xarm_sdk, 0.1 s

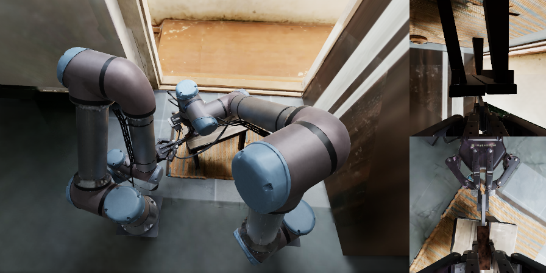R 365 96 258, 3 -2 -100, 83 56 1, 18. L 327 154 222, 58 -81 -1, 81 58 0, 7. Camera -133 19 1153, 47 2 -88, 6 -100 1
right.set_servo_cartesian([364.6, 96.3, 258.4, 179.5, 1.9, 123.7])
right.set_gripper_position(172)
left.set_servo_cartesian([326.8, 154.2, 221.5, -162.5, 89.7, 142.9])
left.set_gripper_position(72)

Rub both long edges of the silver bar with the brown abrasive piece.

right.set_servo_cartesian([416.6, 15.0, 256.5, 179.9, 7.3, 123.7])
right.set_gripper_position(0)
left.set_servo_cartesian([326.6, 154.3, 221.3, -170.6, 89.7, 134.9])
left.set_gripper_position(4)
